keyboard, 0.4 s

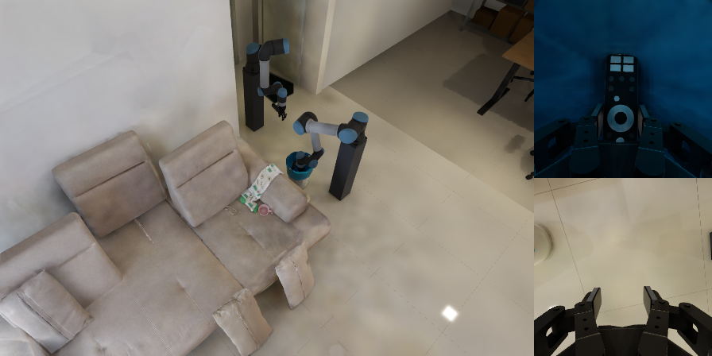R 143 2191 2424, 0 100 0, -51 0 86, 48. L 336 2575 2049, 11 99 -3, 29 0 96, 37. Camera 2677, 0 79 62, 100 -1 0

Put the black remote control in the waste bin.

L> x37
